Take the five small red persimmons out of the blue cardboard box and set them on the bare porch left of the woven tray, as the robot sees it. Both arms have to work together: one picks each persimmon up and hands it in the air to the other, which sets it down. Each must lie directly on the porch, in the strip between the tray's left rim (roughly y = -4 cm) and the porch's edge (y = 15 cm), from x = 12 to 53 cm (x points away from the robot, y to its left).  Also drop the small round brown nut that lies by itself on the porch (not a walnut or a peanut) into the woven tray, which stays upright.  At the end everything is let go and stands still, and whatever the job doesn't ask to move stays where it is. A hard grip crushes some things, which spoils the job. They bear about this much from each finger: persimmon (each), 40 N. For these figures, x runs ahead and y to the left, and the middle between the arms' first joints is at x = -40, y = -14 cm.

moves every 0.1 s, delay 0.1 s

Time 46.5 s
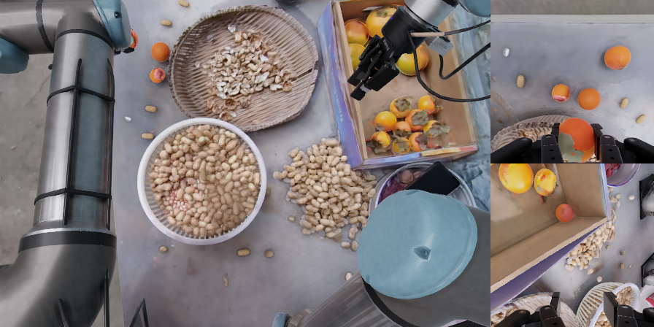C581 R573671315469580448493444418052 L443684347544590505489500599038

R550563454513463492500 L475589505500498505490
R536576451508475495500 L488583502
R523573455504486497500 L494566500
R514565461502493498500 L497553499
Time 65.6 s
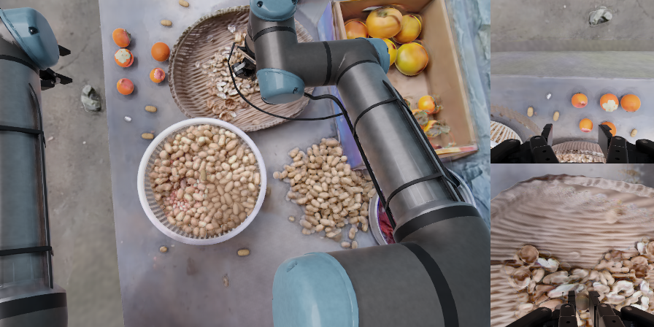C581 R521704338500600500410500457028 L421670325541591505488500599055

R504455497500500500527
R506436497500500500512
R508424496
R509417495
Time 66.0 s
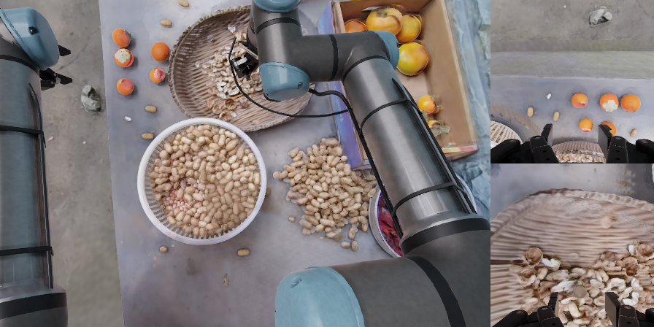C581 R521693338500600500410500457055 L421670325541591505488500599055

R508426495
R507436496
R505456497
R504472499
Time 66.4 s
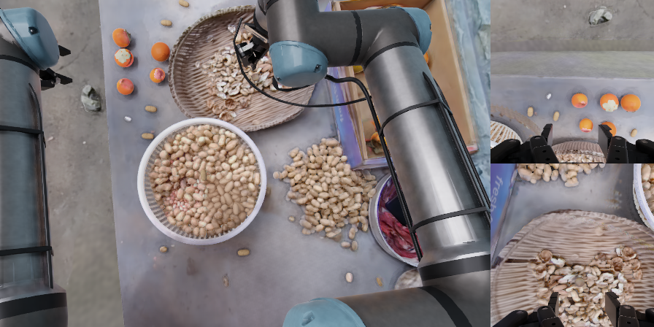C581 R523675336500600499410500457055 L421670325541591505488500599055

R502485500
R502493500
R501497501
R501498501
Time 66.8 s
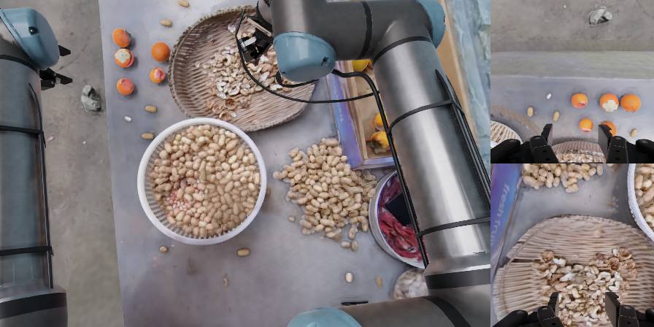C581 R523672336500600499410500457055 L421670325541591505488500599055

hold
hold
hold
hold
